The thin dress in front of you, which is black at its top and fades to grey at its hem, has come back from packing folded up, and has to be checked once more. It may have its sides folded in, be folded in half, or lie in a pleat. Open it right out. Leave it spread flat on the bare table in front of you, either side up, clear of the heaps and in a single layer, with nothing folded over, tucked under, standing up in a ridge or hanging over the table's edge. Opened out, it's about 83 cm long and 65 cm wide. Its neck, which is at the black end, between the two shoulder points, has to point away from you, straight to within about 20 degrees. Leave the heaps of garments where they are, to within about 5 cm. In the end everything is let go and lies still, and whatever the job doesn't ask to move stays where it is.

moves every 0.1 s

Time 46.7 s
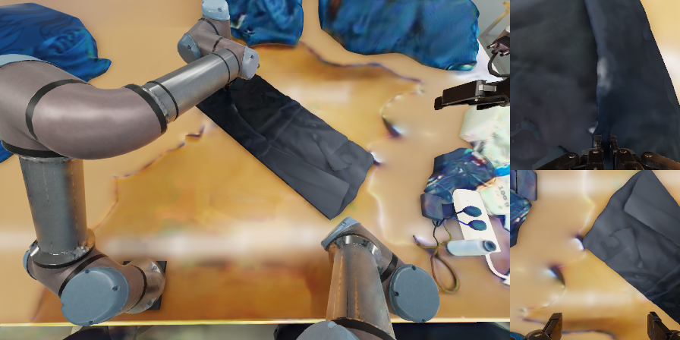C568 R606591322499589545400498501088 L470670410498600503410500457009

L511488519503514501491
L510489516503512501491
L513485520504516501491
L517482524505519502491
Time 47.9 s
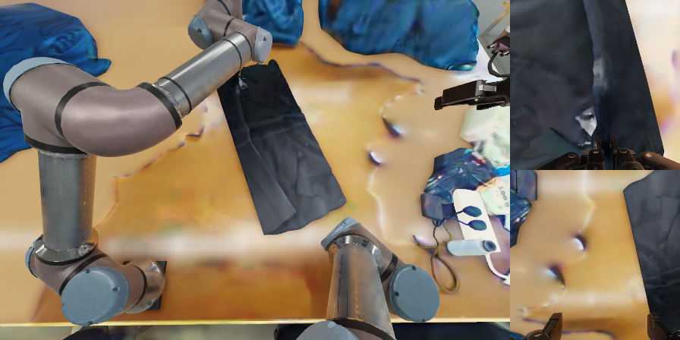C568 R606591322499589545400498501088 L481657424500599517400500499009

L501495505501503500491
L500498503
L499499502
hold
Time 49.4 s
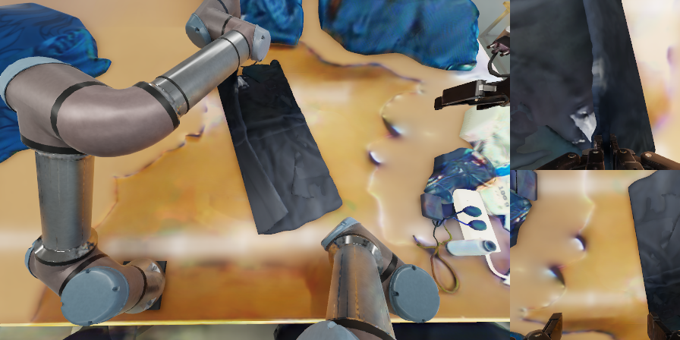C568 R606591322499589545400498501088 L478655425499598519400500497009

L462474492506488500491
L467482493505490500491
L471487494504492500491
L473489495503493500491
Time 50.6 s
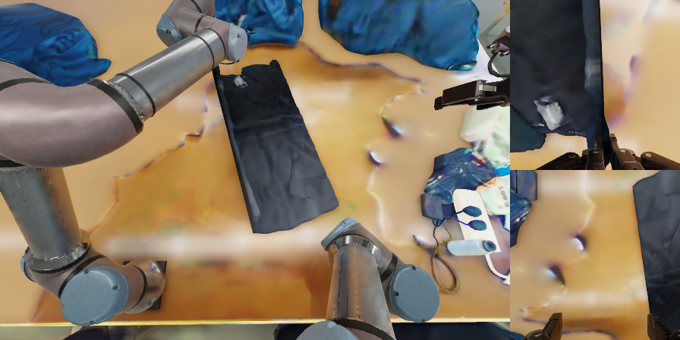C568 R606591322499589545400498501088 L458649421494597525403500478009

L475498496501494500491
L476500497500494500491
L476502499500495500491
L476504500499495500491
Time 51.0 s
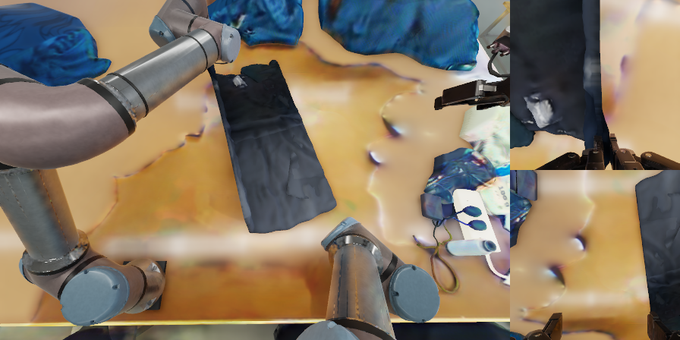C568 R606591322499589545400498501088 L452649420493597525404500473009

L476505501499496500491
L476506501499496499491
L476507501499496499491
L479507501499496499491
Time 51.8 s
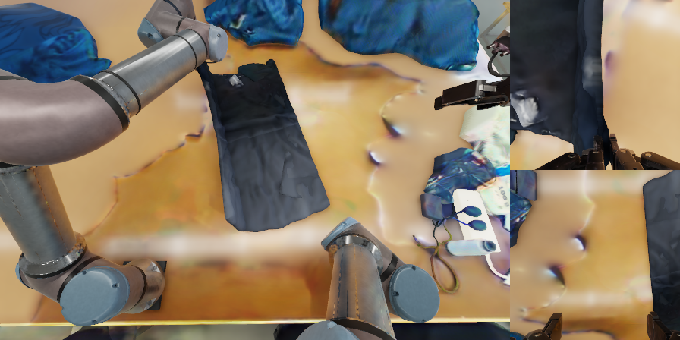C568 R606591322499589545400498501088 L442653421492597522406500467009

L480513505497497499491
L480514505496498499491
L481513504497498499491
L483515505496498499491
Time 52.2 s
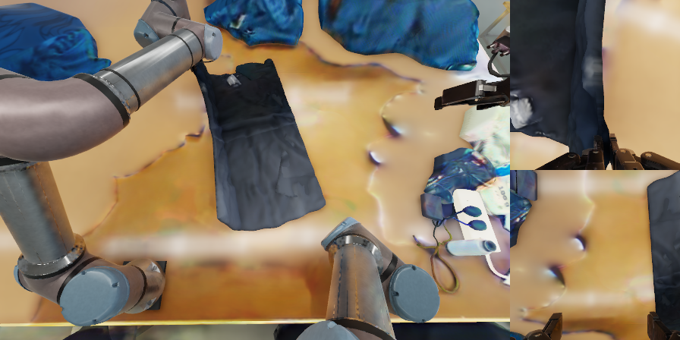C568 R606591322499589545400498501088 L437656422493598519406500465009

L484516505496498499491
L485517506496499498491
L486519506496499498491
L486520506495499498491
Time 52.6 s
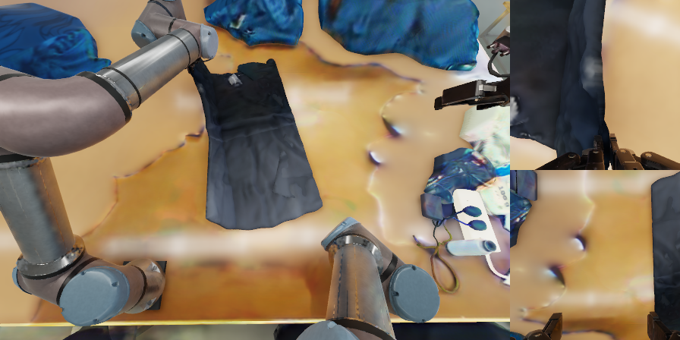C568 R606591322499589545400498501088 L433660424494599516407500463009

L486520506495499498491
L486520506495499498491
L489515505496499499491
L491516505496500499491
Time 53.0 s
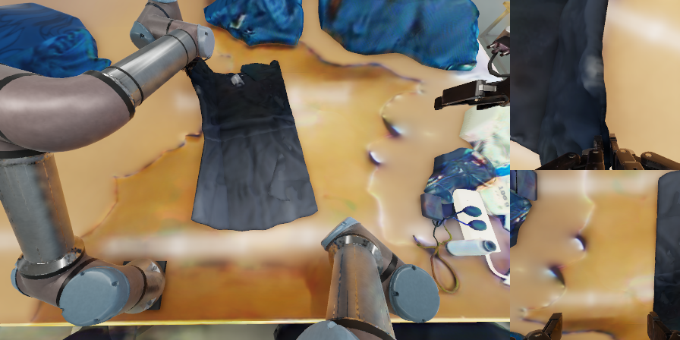C568 R606591322499589545400498501088 L430664425495599512407500463009

L492517506496500499491
L493519507496500498491
L493521507495501498491
L493522507495501498491
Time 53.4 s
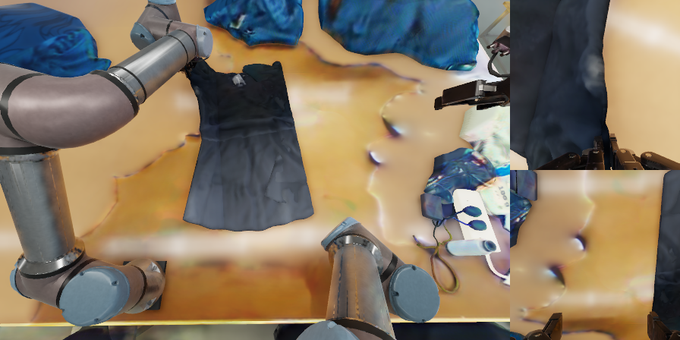C568 R606591322499589545400498501088 L428669427496600509407500463009

L493522507495501498491
L493522507495501498491
L493519506495500498491
L495519505496500498491
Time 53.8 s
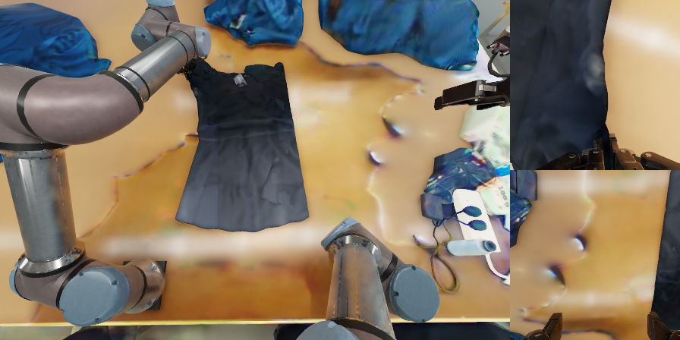C568 R606591322499589545400498501088 L426673429498600505407500463009

L496518503496500499490
L497518502496500499490
L498517501496500499490
L498516501496500499490
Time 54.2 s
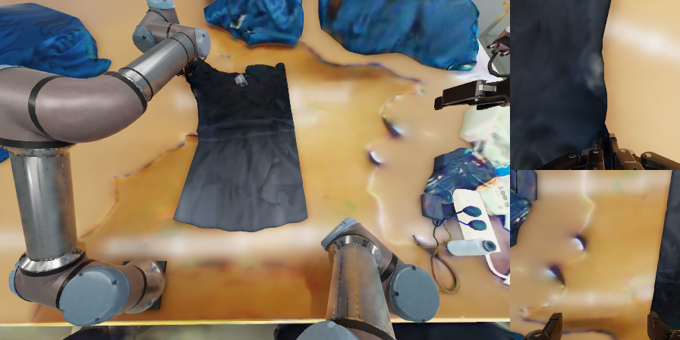C568 R606591322499589545400498501088 L425677429499600502407500463009

L498514501496500499490
L498513501497500499490
L499512500497501499490
L499511500
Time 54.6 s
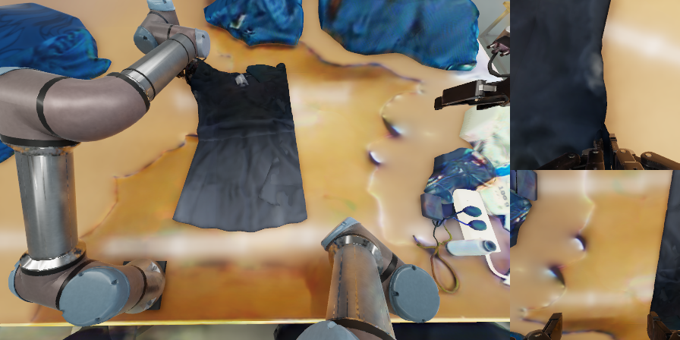C568 R606591322499589545400498501088 L425680430500600499407500463009

L499510500
L499509500498500499491
L499508500
L499507500
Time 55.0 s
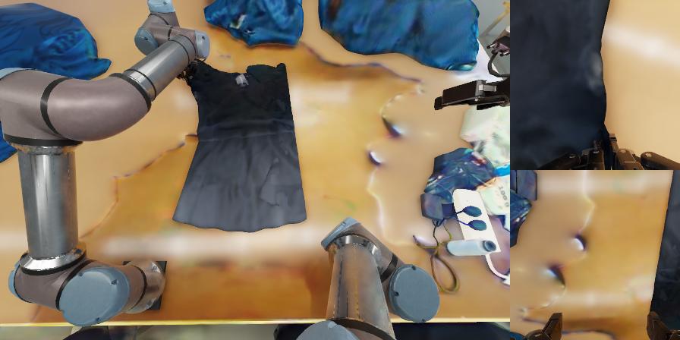C568 R606591322499589545400498501088 L425682430501600498407500463009

L499507500
L500506500498500499491
L500506500
L500505500
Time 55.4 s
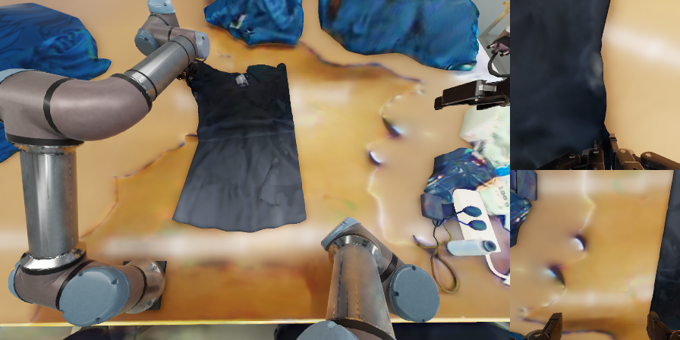C568 R606591322499589545400498501088 L425683430501600497407500463009

L500505500
L499505500
L499505500
L499505500498500500491
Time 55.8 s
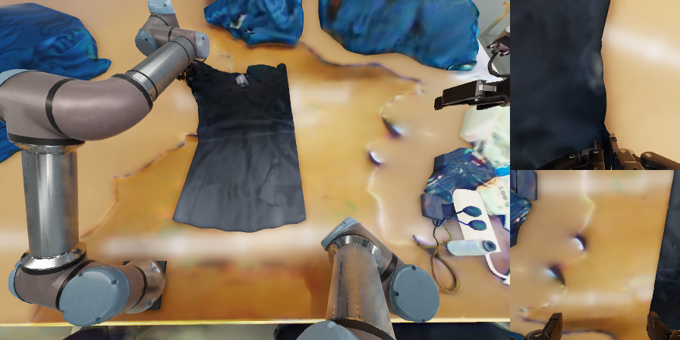C568 R606591322499589545400498501088 L424684430502600496407500463009

L499506500
L499506500
L500506500
L500504499
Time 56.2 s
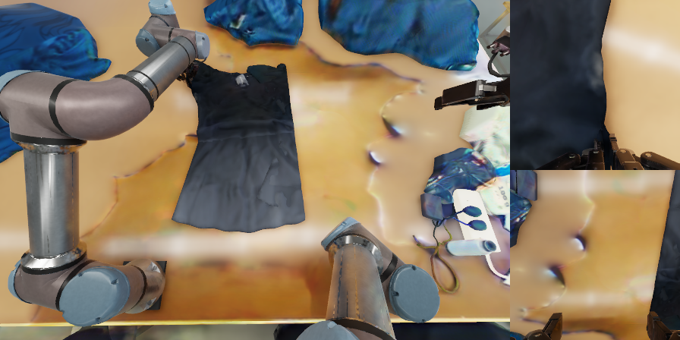C568 R606591322499589545400498501088 L424685430502600495407500463009

L500503499
L500502499
hold
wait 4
L500501500500500500540
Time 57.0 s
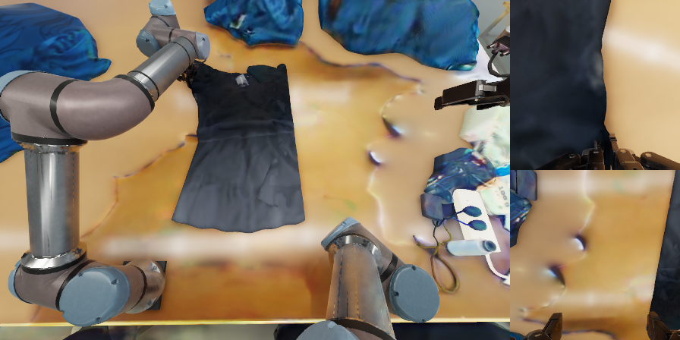C568 R606591322499589545400498501088 L424686430502600495407500463009

L500500500500500500540
L500500500500500500540
L500500500500500500540
L500499501500500500537
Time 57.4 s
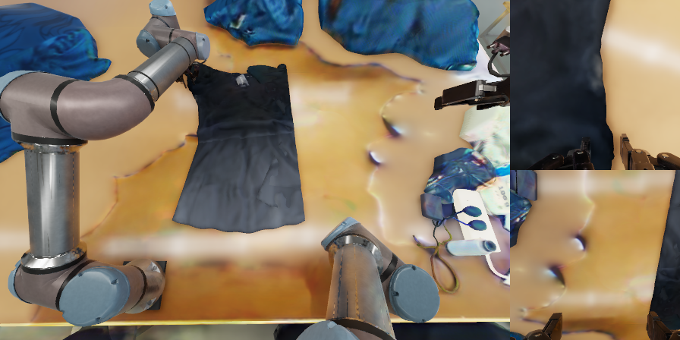C568 R606591322499589545400498501088 L424686430502600495407499463041

L500499501500500500521
L500499501500500500506
L500498501500500500506
L500498501
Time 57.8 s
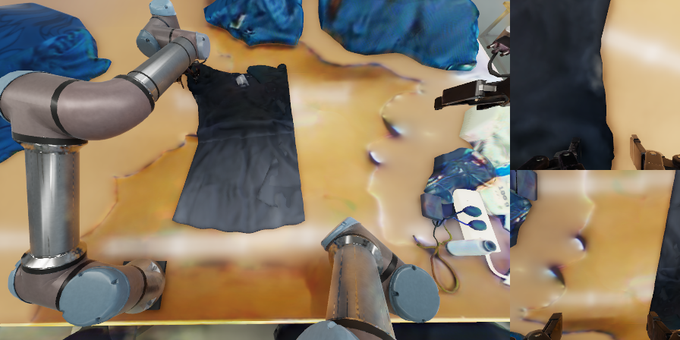C568 R606591322499589545400498501088 L424686430502600494407499463055

hold
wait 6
L501479499
L501458498500501499500
L489442485500503499532
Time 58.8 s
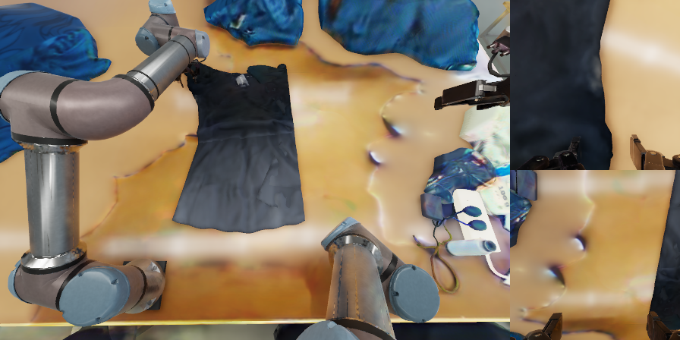C568 R606591322499589545400498501088 L424683430502600494407499463055

L477431473502504499532
L465429460502506499532
L469447464501505500532
L465448459502505500521
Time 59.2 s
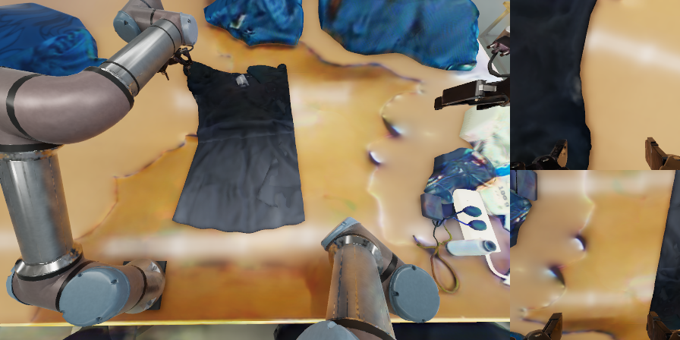C568 R606591322499589545400498501088 L418667423502600495406500467085

L462448456502506501505
L457443451502506501500
L453438448502507501500
L464451459502505500500
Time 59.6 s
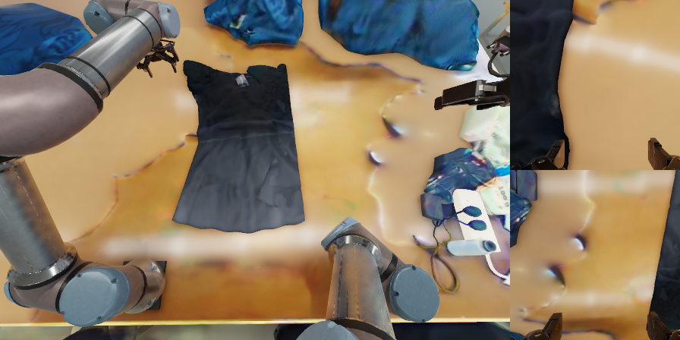C568 R606591322499589545400498501088 L408655412501600496404500472087

L462450457502506500500
L461449455502506500500
L457444451502507501500
L453439447502507501500
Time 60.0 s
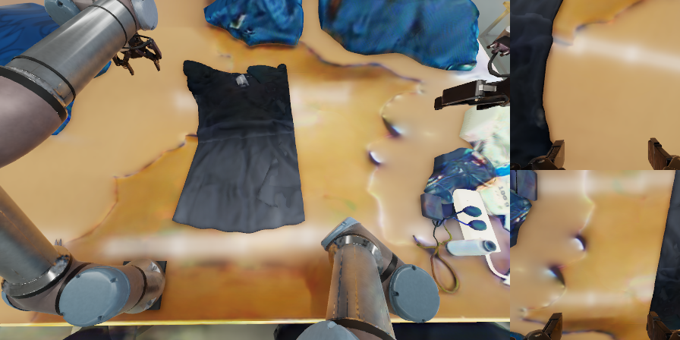C568 R606591322499589545400498501088 L399643401501600497403501477087

L463452458502505501500
L462451456502505501500
L473465468501504500500
L481475478501503500500
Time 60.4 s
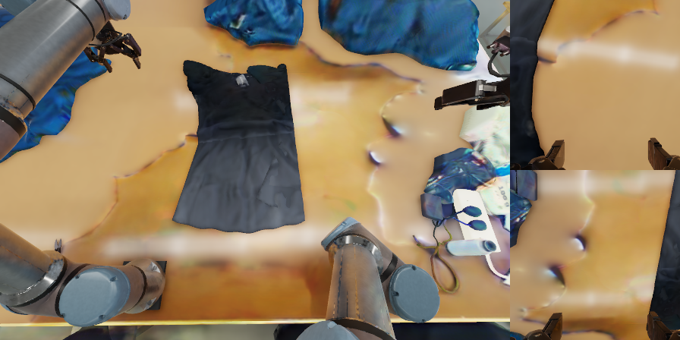C568 R606591322499589545400498501088 L390631391501600499402500481087

L489485487
L495491493
L498495496
L499497497
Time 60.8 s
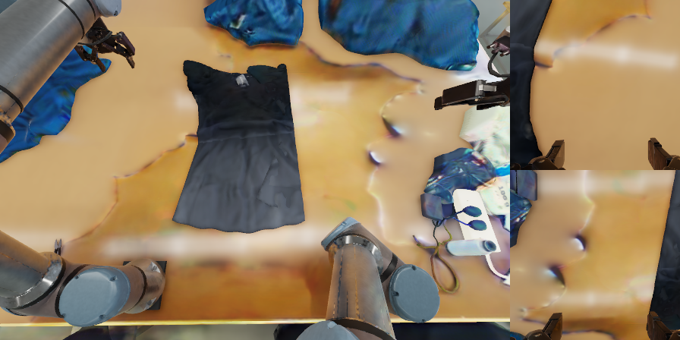C568 R606591322499589545400498501088 L388629389501600499402500482087

L500498498
hold
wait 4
R499501501
R496506505499501502500
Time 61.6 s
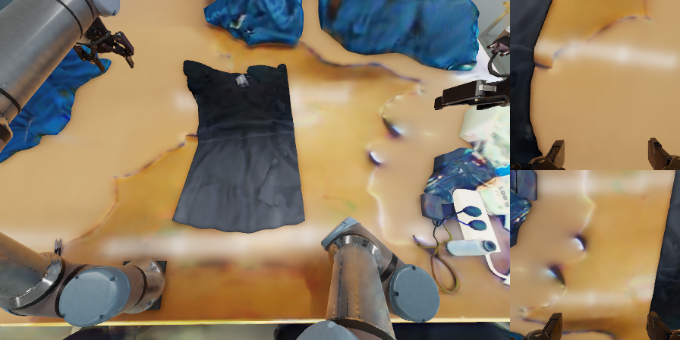C568 R606591322499589545400498501088 L388628389501600499402501482087

R492513510498501503500
R485522517496502506500
R478532524494503508500
R468542530492505509500
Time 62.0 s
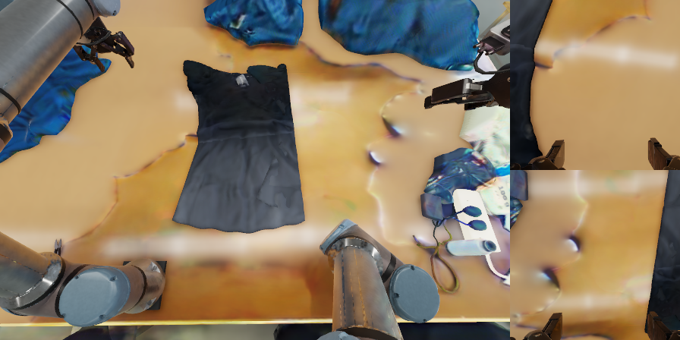C568 R603595326496590543400494503088 L388628389501600499402501482087

R458552534489506510500
R446561537487507510500
R434570537486508510500
R422578534484508509500
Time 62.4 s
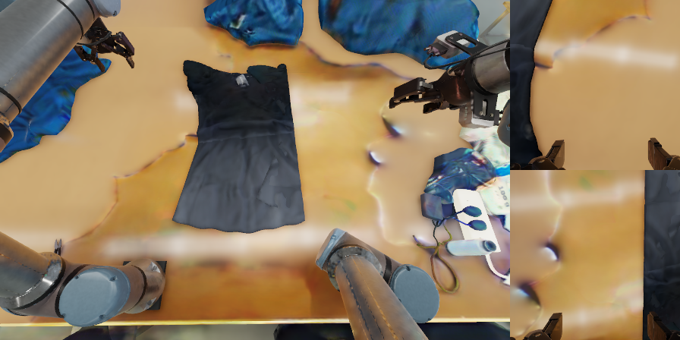C568 R592609335490593534401486509088 L388629389501600499402500482087

R411586529483509508500
R429568519487507506500
R421572513486508504500
R415576504486508502500
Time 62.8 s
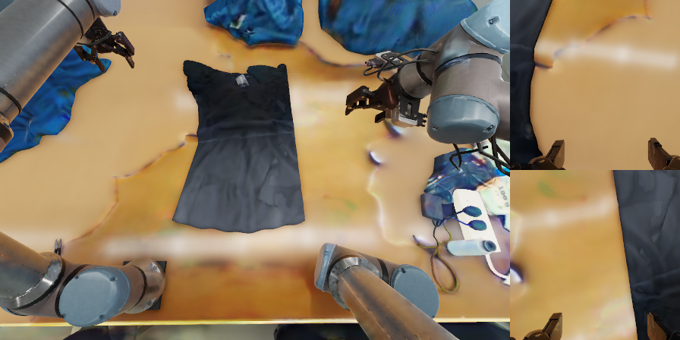C568 R573627341487596523403482517088 L388629389501600499402501482087

R403585496485509500500
R421569494488507500500
R416573485488507498500
R414575477489508497500
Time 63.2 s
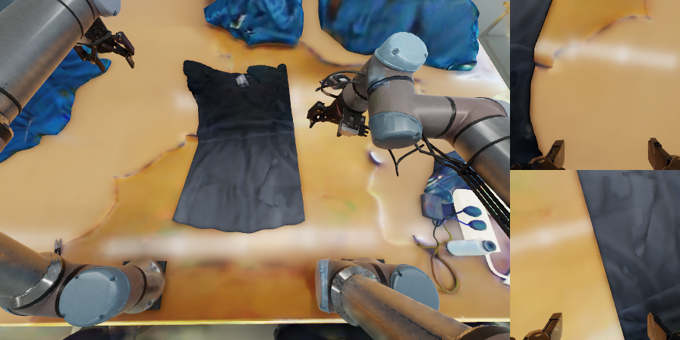C568 R552645340488598513405485526088 L388629389501600499402501482087

R409580467489508495500
R428564471491507496500
R430564464492507495500
R433563459493507494500
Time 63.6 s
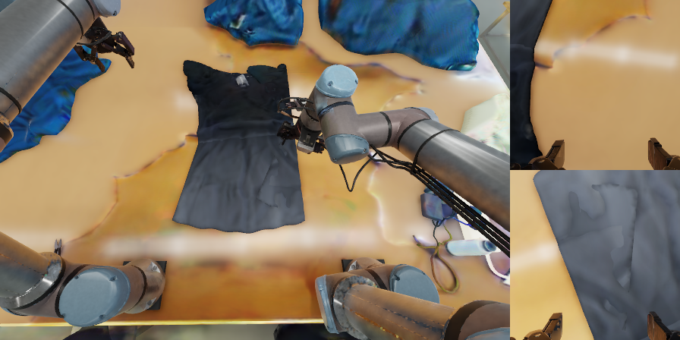C568 R533661333492599506406490533088 L388629389501600499402501482087

R435564454494506494500
R439562451494506493500
R447555453496505494500
R458545459497505495500
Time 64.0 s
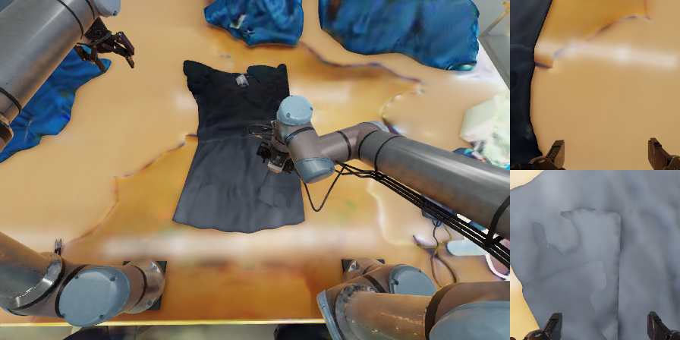C568 R518676322497600501407497538088 L388629389501600499402501482087

R470533468498503496500
R481522479499502497500
R490513487
R495507493
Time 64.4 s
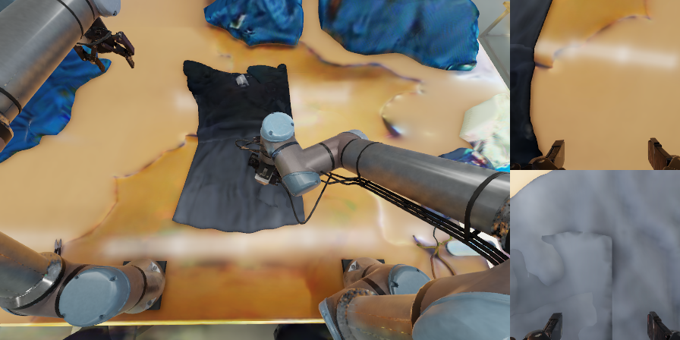C568 R512682316500600500408500539088 L388629389501600499402501482087

R498504496
R499502498
hold
hold
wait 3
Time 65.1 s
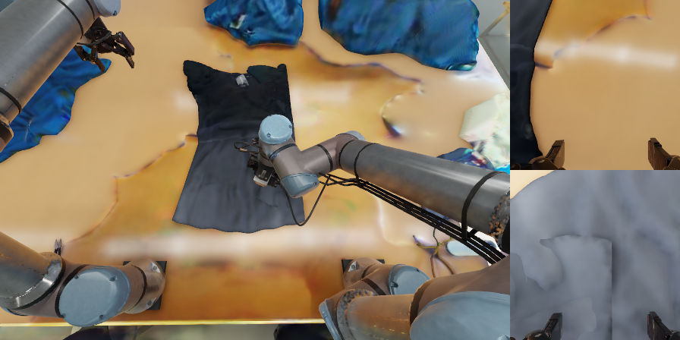C568 R512683315500600500408500540088 L388629389501600499402501482087

R500501500499500500468
R500502500499500500468
R500503500499500500468
R500503501
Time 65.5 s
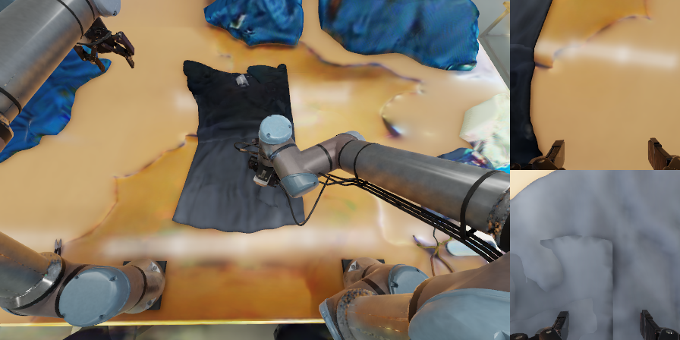C568 R512683315500600500408501540068 L388628389501600499402501482087

R500503501500501501480
R500503501500501501495
R500503501
R500504500
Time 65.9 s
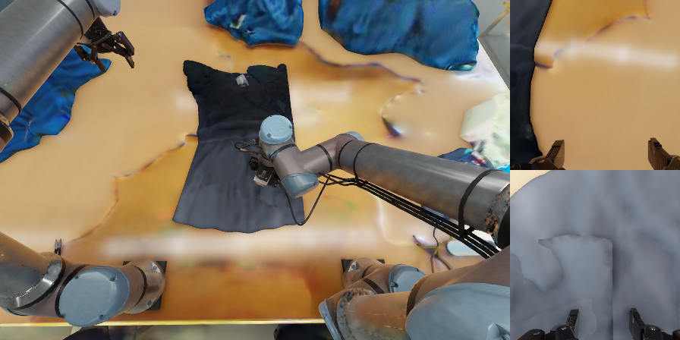C568 R512684315500600499408500540056 L388628389501600499402501482087

R500504500
R500504500
R500504501
R500504501
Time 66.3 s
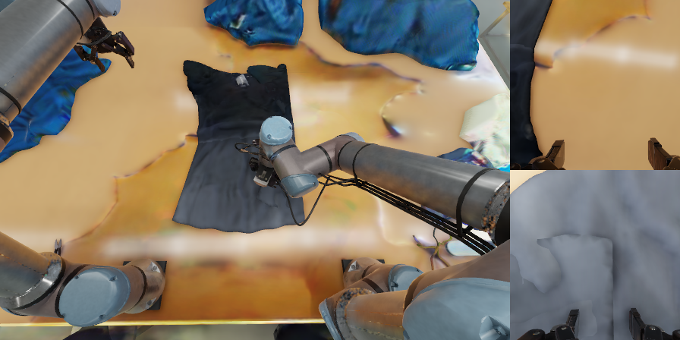C568 R512685315500600499408500540056 L388628389501600499402501482087

R500504501
R500504500
R500504500
R500504500
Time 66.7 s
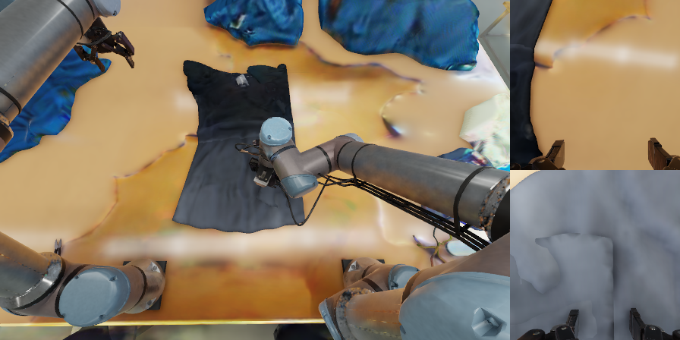C568 R512686315500600499409500540056 L388628389501600499402501482087

R500504500
R500504500
R500504500
R500504500
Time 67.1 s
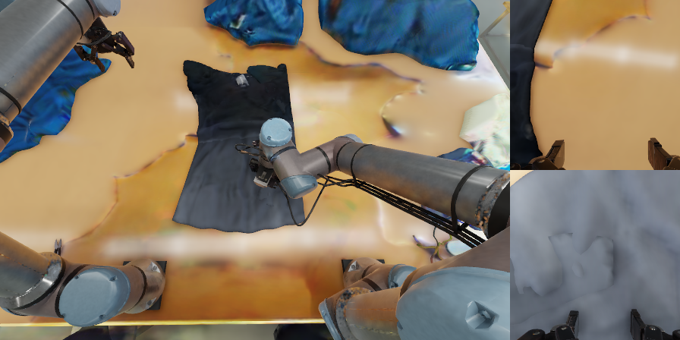C568 R512687315500600499409500540056 L388628389501600499402501482087

R500504500
R500504500
R500504500
R500504500
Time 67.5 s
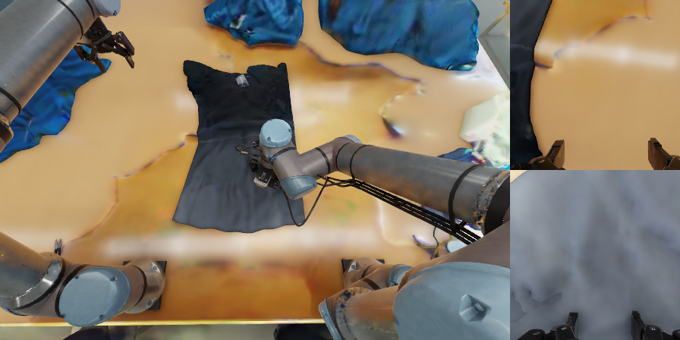C568 R512688315500600499409500540056 L388628389501600499402501482087

R500504500
R500505500
R500500500
R500500500
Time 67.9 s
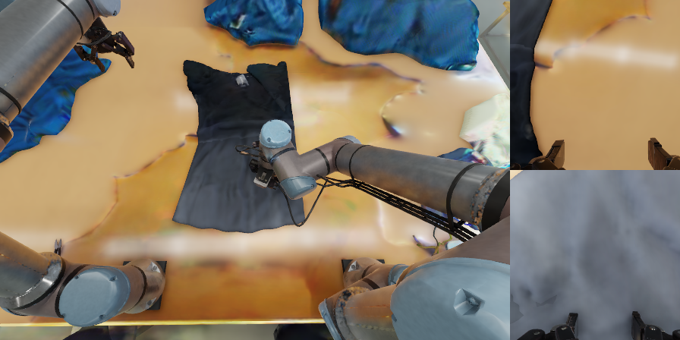C568 R512689315500600500409500540056 L388628389501600499402501482087

R500498500
R500497499
R500496499
R500496500
R500496500
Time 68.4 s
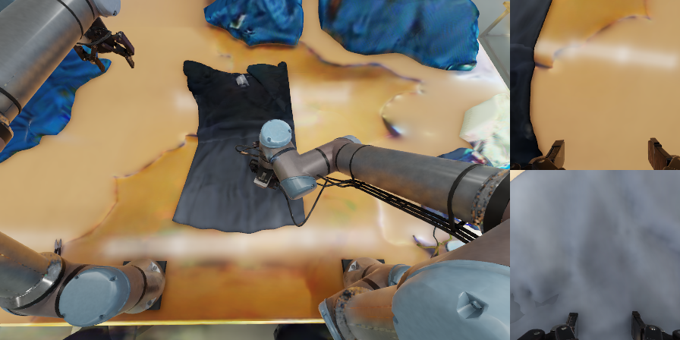C568 R512688315500600499409500540056 L388628389501600499402501482087

R500497501500500500460
R500497501500500500460
R499498501500500500460
R499498501
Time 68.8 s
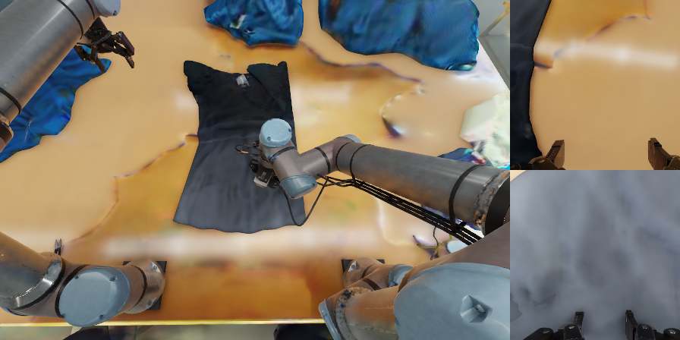C568 R512687315500600500409500540037 L388628389501600499402501482087

R500500500500500500460
R501501499500500500471
R500498499500500500484
R500498500500500500484
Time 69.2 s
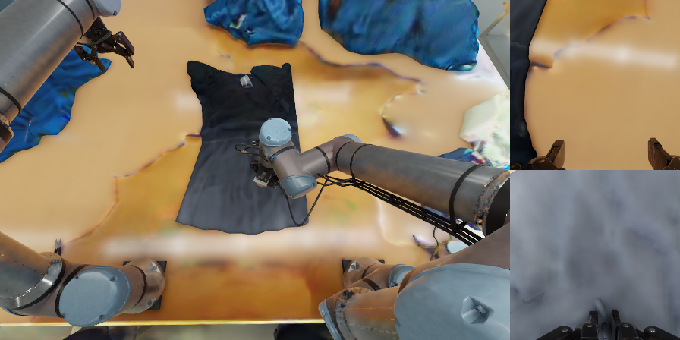C568 R512687315500600499409500540016 L388628389501600499402501482087

R500498500500500500485
hold
hold
hold
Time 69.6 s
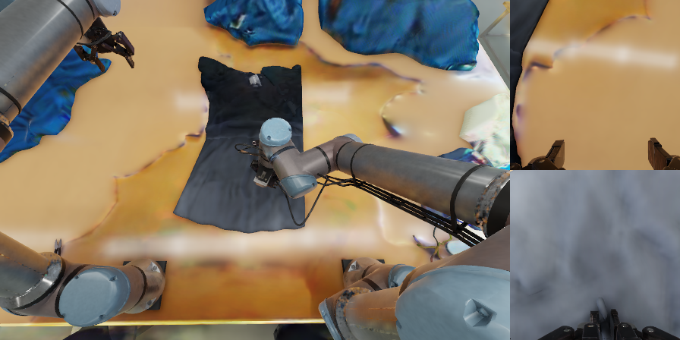C568 R512687315500600499409500540013 L388628389501600499402501482087

hold
R501482500494499503490
R502464500489497505490
R509447500483495507490
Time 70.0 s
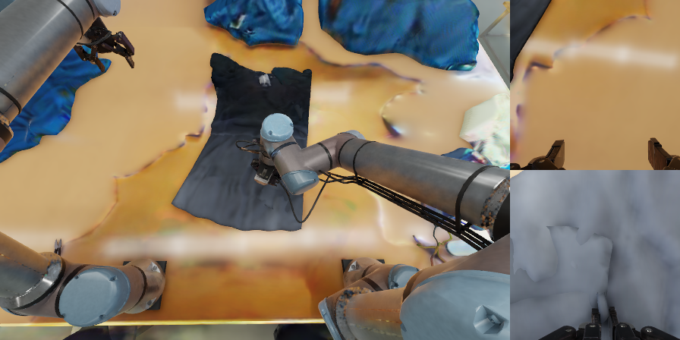C568 R512684315498600495408500540011 L388628389501600499402501482087

R515435500479492509490
R526431499477489509490
R536430499477486509490
R547434499478482507490
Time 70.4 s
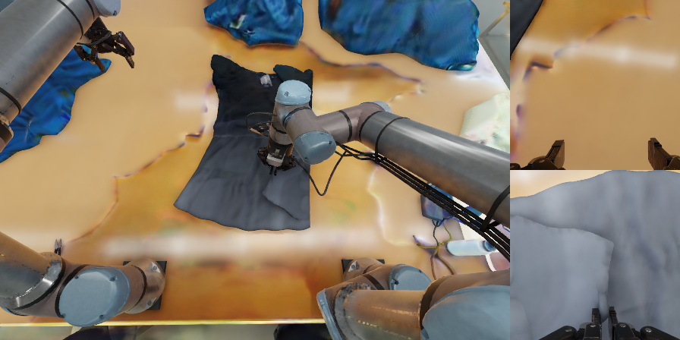C568 R518668315493597477405501531010 L388628389501600499402501482087

R555439499480478506490
R545455499485482504490
R532470499490487503491
R519483500495493502491
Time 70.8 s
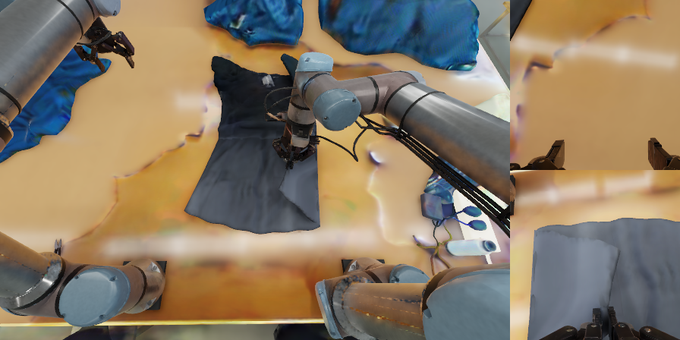C568 R528656315494592462401500517009 L388628389501600499402501482087

R509491500498496501491
R504496501
R502498501
hold
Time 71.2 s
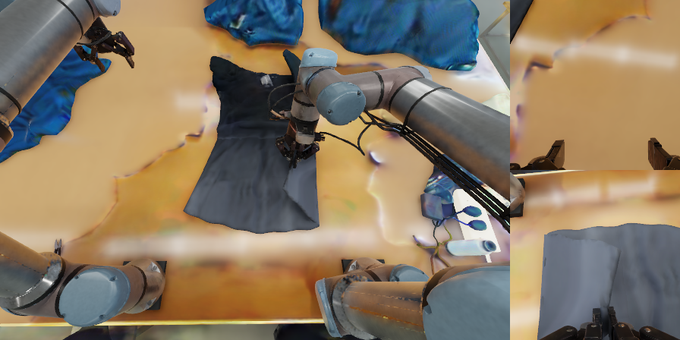C568 R530655315494592461401500514009 L388628389501600499402501482087

hold
hold
hold
hold
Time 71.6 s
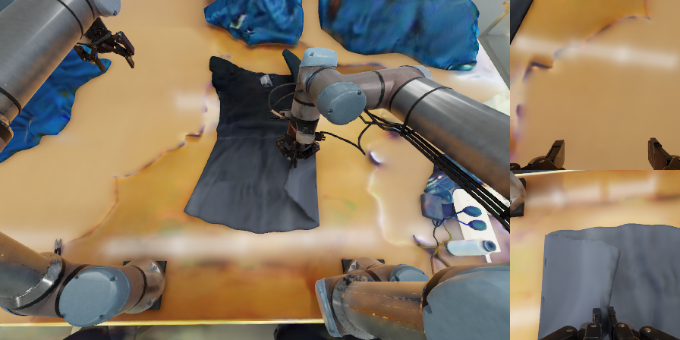C568 R530655315494592461401500514009 L388628389501600499402501482087

hold
hold
hold
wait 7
R506498499
